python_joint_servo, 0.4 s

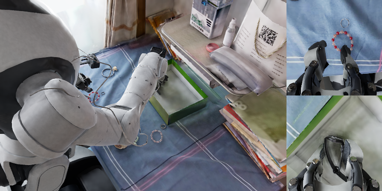R joints -51 -99 53 -57 -80 -4 55, 510 84 37, 42 36 -84, 65 -76 0, 38. L joints 122 -60 -68 -132 77 29 -55, 210 203 52, 44 -4 -90, -7 -100 1, 26. Camera -24 -572 920, 37 53 -77, 83 -56 1
right.servo_j([-0.886, -1.724, 0.928, -0.988, -1.394, -0.075, 0.959])
right.gripper.move(0.038)
left.servo_j([2.122, -1.054, -1.193, -2.303, 1.352, 0.514, -0.966])
left.gripper.move(0.026)

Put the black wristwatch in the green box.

right.servo_j([-0.868, -1.740, 0.927, -0.948, -1.395, -0.073, 0.961])
right.gripper.move(0.052)
left.servo_j([2.121, -1.054, -1.193, -2.302, 1.352, 0.514, -0.966])
